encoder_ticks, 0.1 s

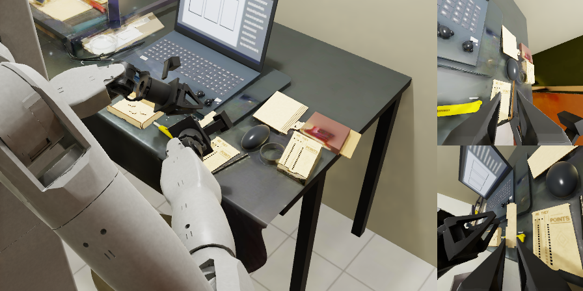R joints -12 -44 51 109 -97 3 -22, 521 -35 98, 73 53 -43, 3 -65 -76, 19. L joints 3 17 -26 -105 81 32 -33, 570 5 118, 65 -53 -55, 1 -71 70, 29. Camera -237 -768 1025, 55 48 -68, 65 -76 -1
1911,1551,2632,3293,946,2084,1798,19,2087,2236,1752,855,2967,2409,1669,29

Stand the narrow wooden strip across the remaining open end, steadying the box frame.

1911,1551,2632,3293,946,2084,1798,11,2095,2242,1734,872,2942,2408,1727,22
